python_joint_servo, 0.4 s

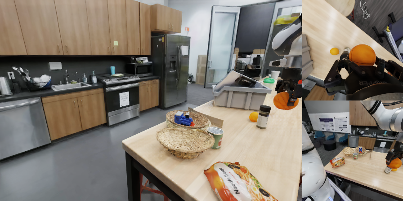R joints -17 -5 -28 -123 -1 117 -94, 360 -368 171, -3 1 -100, -76 65 3, 83. Camera 71 502 400, 84 -44 -31, -47 -88 0
arm.servo_j([-0.304, -0.089, -0.487, -2.154, -0.026, 2.050, -1.638])
arm.gripper.move(0.083)

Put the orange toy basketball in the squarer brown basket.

arm.servo_j([-0.254, -0.460, -0.290, -2.492, -0.118, 2.053, -1.369])
arm.gripper.move(0.043)
